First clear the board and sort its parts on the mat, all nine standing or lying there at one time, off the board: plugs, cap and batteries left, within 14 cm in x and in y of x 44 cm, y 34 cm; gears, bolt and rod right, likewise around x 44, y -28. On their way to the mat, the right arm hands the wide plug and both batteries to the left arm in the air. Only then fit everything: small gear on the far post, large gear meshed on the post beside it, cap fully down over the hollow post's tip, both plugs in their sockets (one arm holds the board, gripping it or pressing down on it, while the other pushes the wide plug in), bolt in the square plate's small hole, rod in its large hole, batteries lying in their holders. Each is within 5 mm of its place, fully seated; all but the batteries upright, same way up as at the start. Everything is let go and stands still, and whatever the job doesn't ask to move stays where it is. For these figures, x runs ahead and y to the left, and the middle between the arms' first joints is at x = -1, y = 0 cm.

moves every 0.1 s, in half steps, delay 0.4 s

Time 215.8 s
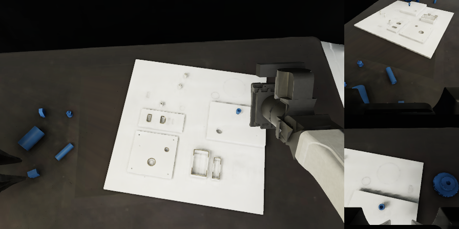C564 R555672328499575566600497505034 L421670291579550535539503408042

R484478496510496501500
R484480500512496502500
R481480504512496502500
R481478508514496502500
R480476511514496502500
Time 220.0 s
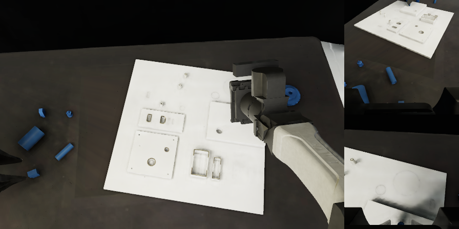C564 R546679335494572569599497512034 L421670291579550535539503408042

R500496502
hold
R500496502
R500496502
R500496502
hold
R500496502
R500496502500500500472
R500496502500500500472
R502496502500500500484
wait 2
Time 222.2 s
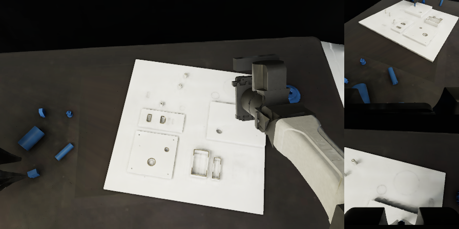C564 R546671335494574567599498511009 L422668292576552539547498412042

R568510443494518499500 L495484536498472512500
R569514441494518499500 L495484538498468514500
R581512434496522499500 L501486536496466514500
R569498451502518500500 L500482530498472512500
R569500455504518499500 L497480536498470512500
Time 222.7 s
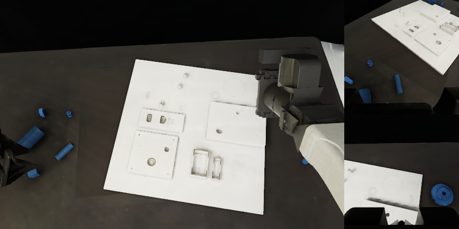C564 R557663331500572570600498502009 L426668298568555548561494421042

R567506454504518499500 L497482538496464514500
R571512453504520499500 L501482538496464514500
R564524462506516499500 L508482543494458513491
R550534476510512497500 L506482549494450515491
R528540490512506498500 L505482553494444515500
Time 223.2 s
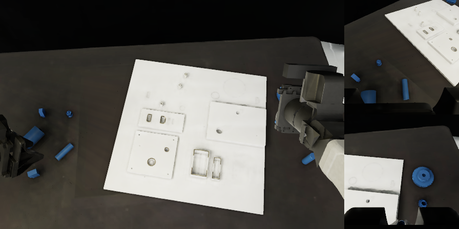C564 R569667322507575566600498491009 L428669304558561555573493432042

R516540498512502498500 L505480555494442515500
R511536506512502498500 L500480557494438515500
R511542508510502497500 L498480558492436515500
R512536504506502499500 L495478564494436515500
R510528497 L497480570494436515500
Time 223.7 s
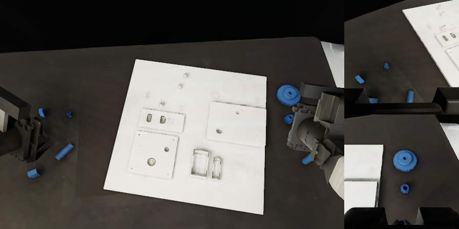C564 R577675315512576564599498483009 L433670311543568560585493448034

R510514497 L496494562492440513500
R510510497 L493502550492446511500
R509512493 L492506533491452509500
R509514491 L489502519493464507500
R507512491 L489504509495474507500
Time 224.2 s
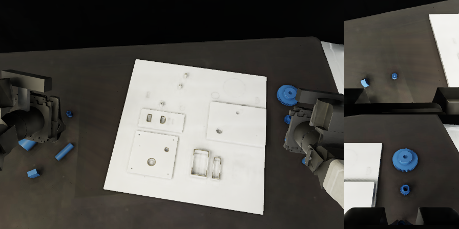C564 R577679317513574566599498483009 L437670323516575564598497479034

R505506495 L492506499495484505500
L494512499495488505500
L496516499496492503500
L498520500496494503500
L500518500497494504500
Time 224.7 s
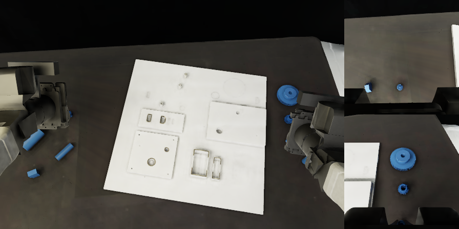C564 R578680316514573567598498482009 L436672328502577564600500497034

L500512502499494504500
L500508502
L500508502
L500508500
L500508498
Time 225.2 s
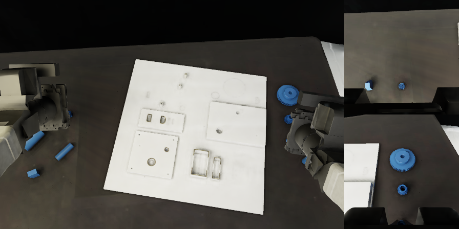C564 R578680316514573567598498482009 L436675328500578563600500500034

L500508498
L500506500
hold
hold
hold
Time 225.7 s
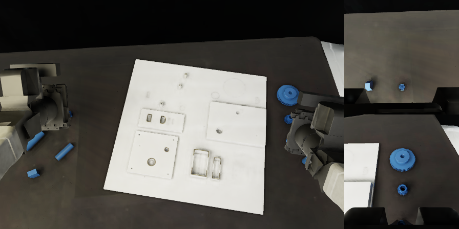C564 R578680316514573567598498482009 L436675328498578563600501501034

hold
R500500498500500500524
R500500498500500500524
R500500498500500500518
hold
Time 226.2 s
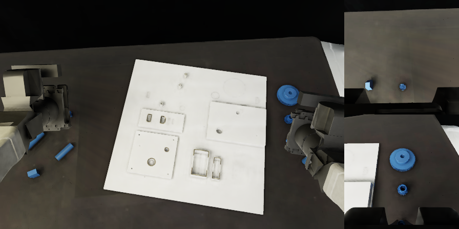C564 R578680316514573567598498482009 L436676328497578562600502502034

hold
hold
hold
R500478502 L502498516
R500460502 L503498535
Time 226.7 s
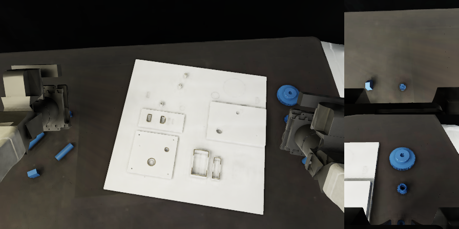C564 R578681316514573567598498482033 L436676328497578562600502502034

R503430506502500498500 L504500547500502500500
R504400517506500499500 L503496551
R506390527510500497500 L503492539
R508434533512500498500 L503500521
R508486531510500497500 L503508506
R508524527506500499500 L502512498
R508536527506500499500 L500514500
R506544519 L500514500
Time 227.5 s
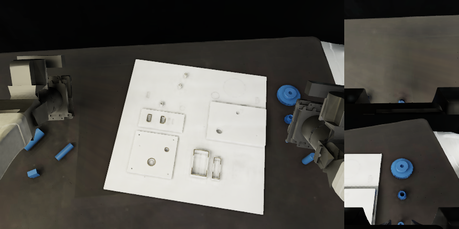C564 R579669318514571569598498482033 L436678336497577564600502501034

R502542512 L500514500
R500532512 L500512502
R502524514 L500512502
R500518512 L500516500
R501514510 L501520496
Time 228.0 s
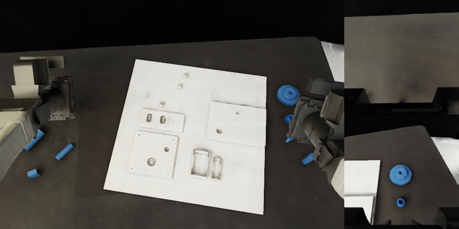C564 R580672321515569571598498481033 L436680336498578562600502501034

R501514508 L501522494
R501514508 L501524494
R499514506 L500518498
R499514504 L500512500
R500508502 L500506500
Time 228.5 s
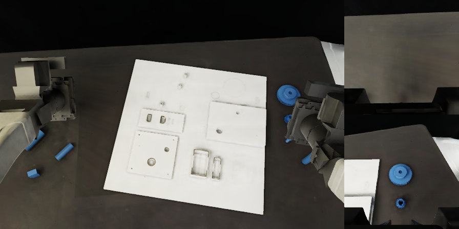C564 R580673322515567573598498481033 L436682336498578563600502501034

L500504500
L500506498
L500506498
L500506498
hold
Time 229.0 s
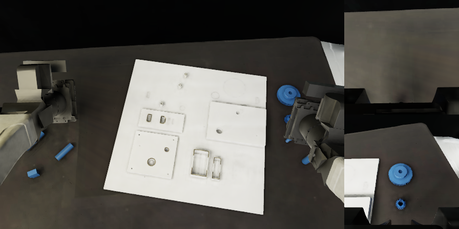C564 R580675323515567572598498481033 L436684336498578563600502501034

hold
hold
hold
L500500500500502500473
L500500500500502500473
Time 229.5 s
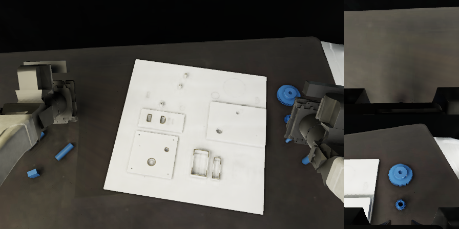C564 R580675323515567572598498481033 L437684336498578562600502501034

L500500500500502498486
hold
hold
hold
R502500518 L500482498
R503500537 L502464498
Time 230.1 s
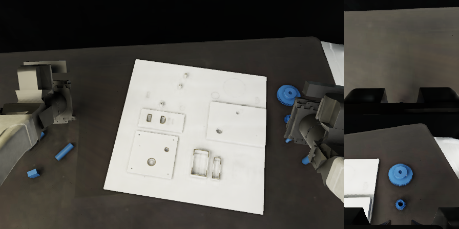C564 R580675323515567572598498481033 L436684336498578563600502501010

R507498555 L528450502500506500490
R507484568504498499500 L554436503502512498490
R504476557506498499500 L560434506502512498490
R501484538 L578434508504516499490
R499496520 L584436509506516499490
R498504516 L586440507506516499490
R498500516 L592442508506518499490
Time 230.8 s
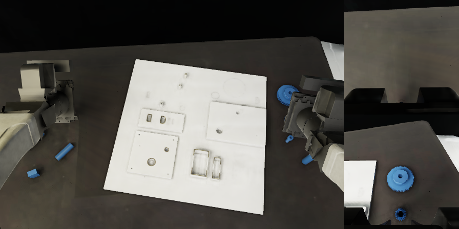C564 R582679330515568572598498481033 L441683336500579562600502497010

R498496516506498499500 L592444508506518499490
R498492516508498499500 L589446510506516497490
R498494514508498499500 L587454510504516497490
R497500510 L588462508502516498490
R497506504 L586470505500516498490
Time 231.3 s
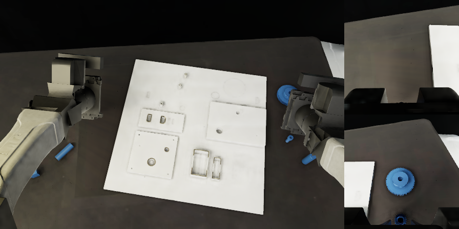C564 R582682330515570570598498481033 L459678337508577564599502484010

R497504504 L589478502498516500490
R495502505 L589480498498516500490
R497498508 L587478500498516500490
R497496506 L583478499498516500490
R497496506 L573480500498514500490
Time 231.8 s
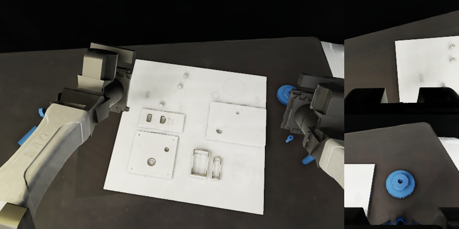C564 R582682331515568572598498481033 L477673340517573566596502472010

R497496506 L559484498498512500490
R497496504 L543488494496508501490
R496498503 L529500494496506501490
R496498503 L519506494496504501490
R496500501 L513510494
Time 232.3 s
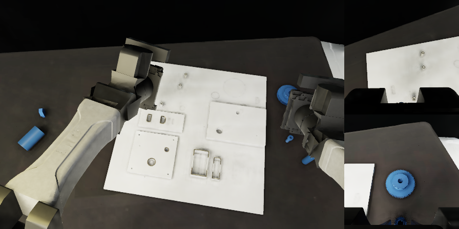C564 R582682331515567572598498481033 L494671341525571566592502462010

L511508495
L510506497
L510508497
L508512499
L508514499
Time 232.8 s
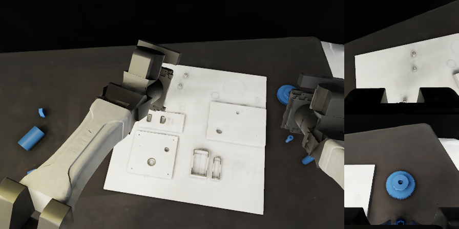C564 R582682332515567573598498482033 L497674341526572564592502460010

L506512499
L506508499
L508502499
L508498501
L508498501
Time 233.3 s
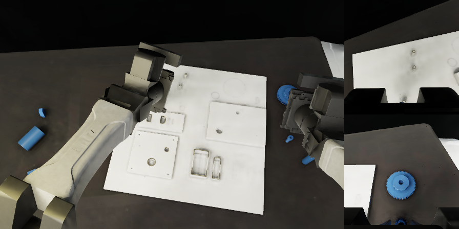C564 R582682332515567573598498482033 L497676341526573563592502460010

L508500499
L506500499
L506500499
hold
hold
hold
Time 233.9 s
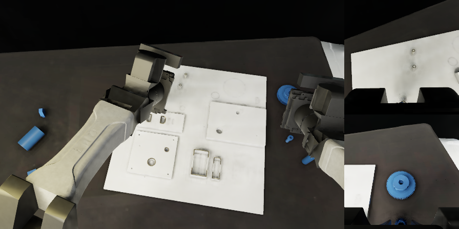C564 R582682332515567573598498482033 L498676341526573563591502459010

hold
L498504502
L500508502
L500510502
L498510502
L498508500
L498506502
L498506502
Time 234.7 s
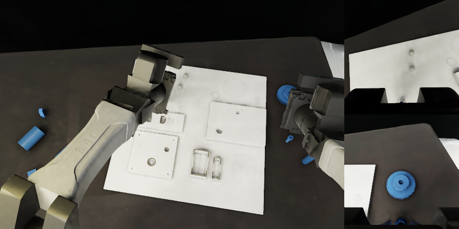C564 R582682332515567573598498482033 L499677341527573563591502459010

L500506502
L498506502
L498506500
L498506500
L496504497
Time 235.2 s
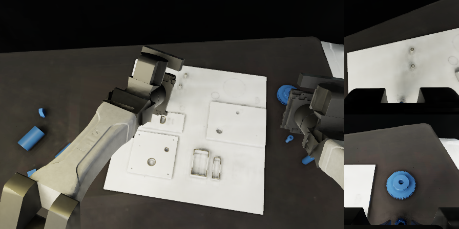C564 R582682332515567573598498482033 L499678341527573563591502459010

L496504497
L496504497
L496504497
L496504497
L496504497
L496504497
L496504497
L496504497
L498504498
L498504500
hold
L500504502
L500506502
L500508502
L500508502
L500504500
L498506500
L498506500
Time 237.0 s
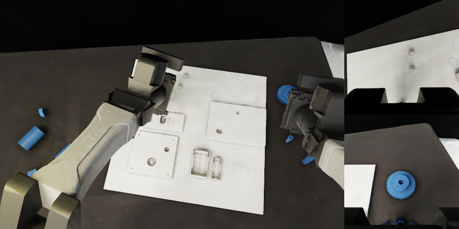C564 R582682332515567573598498482033 L499679341527572564591502459010

L498506500
L500506500
L500506500
L500506500
L500506500
L500506500
L500504500
L500504500
L500504500
L500504500
L500504500
L500504500
L500502500
L500500500
L500498500
hold
L500496500500502500515
L500494500500502500515
R500498500500500500475 L500492500500502500515
R500500500498500500475 L502474500
R500478500500500500488 L503436504506500497500
R500458500 L503418504506500497500
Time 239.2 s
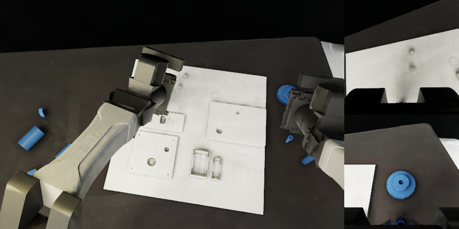C564 R582682332515567573598498482033 L499682341527573563591502459027

R489420505 L498380502506502499500
R478380511500496500500 L496344503508502497500
R482384512504496499504 L496358503510502497509
R459396523510492499500 L476380487508506497509
R438430524508488499500 L450404465504508501506
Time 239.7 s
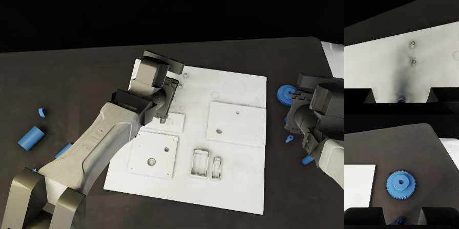C564 R582682331515569571598498482012 L498682340525576560591502459026

R420456528504486501500 L429406454502512500500
R436460524504490501500 L438402465506510499500
R439468530504490501500 L439404470510512497500
R441478534504492501500 L442416466510514497500
R430486539504490501500 L435430455508516497500
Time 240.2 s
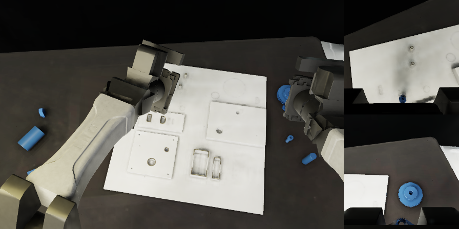C564 R573669336509567574599498490012 L494675337525579556590502457035

R441488530502492500500 L450428469513514496500
R437484534504492501500 L447426473515514496500
R438478540506492501500 L447424475515516496500
R429476547508490499500 L439426470515516496500
R443478537506494499500 L452424481517514496500
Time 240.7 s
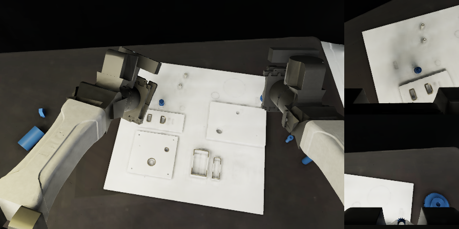C564 R558668341500565576600499501012 L480675328525583550588501453035

R439480536506492499500 L449428477516514498500
R440480540506494499500 L447434473514516498500
R431480547508492499500 L437440461512518500500
R443480537506494501500 L447436471514514500500
R439482534506492501500 L445438470514514500500
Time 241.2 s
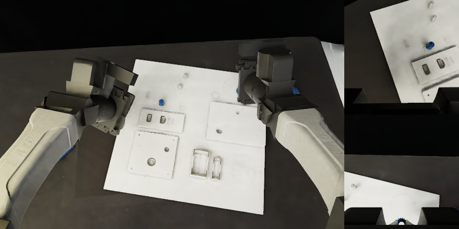C564 R545668347493564577599499510012 L469675323527585546586500449035

R438480538506492501500 L446440467512518500500
R427480545506490501500 L439444458510518501500
R439484532504492501500 L448444467510514501500
R436488526502490498500 L444446464510516501500
R436492526502490498500 L445450462510518501500
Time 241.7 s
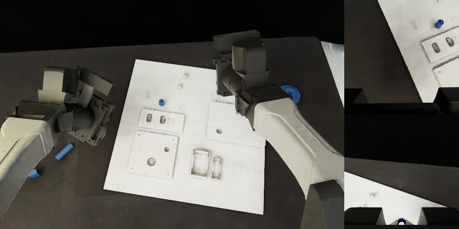C564 R532668354487561578598499518012 L458677316529586542583499444035

R431490535502488498500 L434452453510518501500
R448490523502490498500 L448450465512514502500
R466500514500494498500 L456450470512514502500
R485508504 L465450475514516502500
R489510509 L465452475514516502500
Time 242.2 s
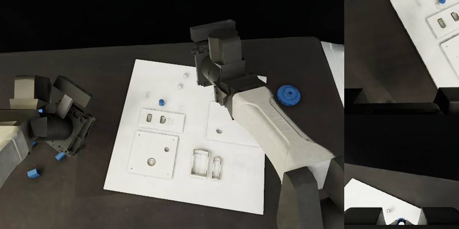C564 R520668360481558579597499525012 L446678309530588537579498439035

R490508511500498498500 L463452475512512502500
R488500511 L466450479514510502500
R488490513 L480448487514510502500
R488486513506498499500 L491452491516510502500
R488488513508498499500 L496456497516508502500
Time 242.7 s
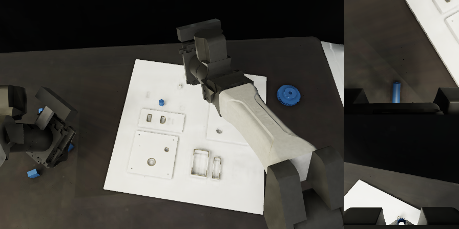C564 R514671362478559578596499528012 L437680303531589532576497435035

R490492513508498501500 L498462500516506500500
R490496513508498501500 L496464503518504500500
R490502511506498499500 L495466505518502500500
R493508507 L492464511520502503500
R493508505 L491458519522502503500
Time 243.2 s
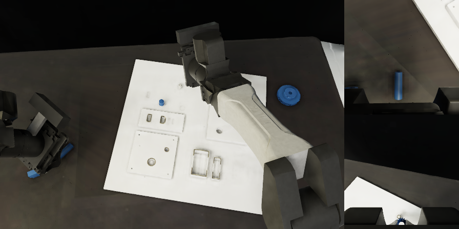C564 R514673362478560577596499528012 L433681299532590529574496433035

R494506503 L493454525524502503500
R494502503 L492452527524502503500
R494502503 L493452525524502503500
R494502503 L492452527524502503500
R496504501 L492452527524502503500
